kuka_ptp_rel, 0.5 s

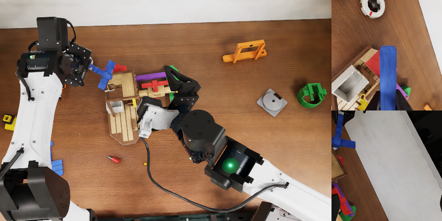R joints 53 71 55 5 26 -51, 306 31 351, 88 43 -19, 38 -43 82, 95. L joints 1 99 93 -52 4 -62, 443 244 238, 53 -7 -84, 74 -45 50, 13. Camera 19 32 914, 37 -2 -93, -4 -100 0

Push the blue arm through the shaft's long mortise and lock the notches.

R: PTP_REL {A1 0.08, A2 0.08, A3 0.22, A4 -0.14, A5 0.13, A6 0.01}
R: GRIP(95.4)
L: PTP_REL {A1 -5.71, A2 -4.02, A3 0.08, A4 3.28, A5 5.43, A6 -1.24}
L: GRIP(0.0)
